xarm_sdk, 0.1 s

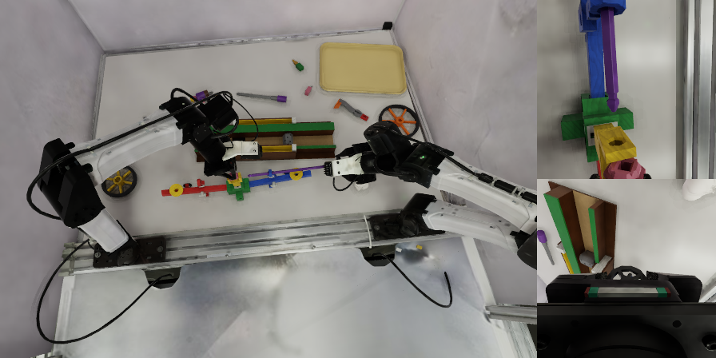R 171 -217 115, 34 51 -79, -91 -4 -42, 45. L 164 85 140, -24 -31 -92, -97 3 24, 22. Camera -145 5 885, 36 -2 -93, -9 -100 -2
right.set_servo_cartesian([170.8, -216.6, 115.4, -151.7, 26.7, -73.6])
right.set_gripper_position(410)
left.set_servo_cartesian([164.4, 85.3, 140.1, 165.3, -18.1, -86.8])
left.set_gripper_position(203)

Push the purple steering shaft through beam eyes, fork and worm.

right.set_servo_cartesian([170.6, -216.8, 115.6, -151.7, 26.7, -73.7])
right.set_gripper_position(5)
left.set_servo_cartesian([163.8, 79.8, 147.1, 165.3, -19.7, -86.8])
left.set_gripper_position(159)
